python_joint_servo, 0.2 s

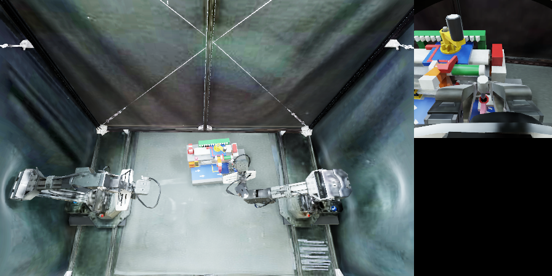R joints 1 0 38 -74 66 126, 180 -129 156, 87 18 -45, 18 -98 -4, 14. L joints -1 -43 32 0 84 -1, 3 283 253, 0 -30 -95, 100 -1 0, 0. Camera -204 28 1219, 43 -3 -90, -1 -100 3
right.servo_j([0.016, 0.002, 0.666, -1.290, 1.149, 2.205])
right.gripper.move(0.014)
left.servo_j([-0.010, -0.752, 0.562, 0.006, 1.460, -0.012])
left.gripper.move(0.000)

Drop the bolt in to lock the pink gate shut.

right.servo_j([0.016, 0.022, 0.680, -1.297, 1.145, 2.225])
right.gripper.move(0.000)
